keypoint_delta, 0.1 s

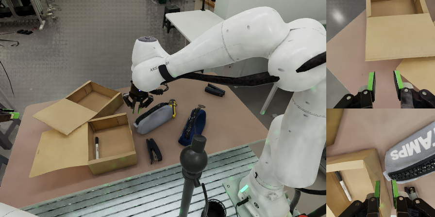R -126 613 625, -20 98 -4, 97 20 11, 18. L -599 533 525, 34 70 62, 88 0 -48, 30. Camera 741, 0 69 72, 100 0 0

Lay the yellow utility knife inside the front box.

R545499537509505504518502503 L500500500496500502504500498
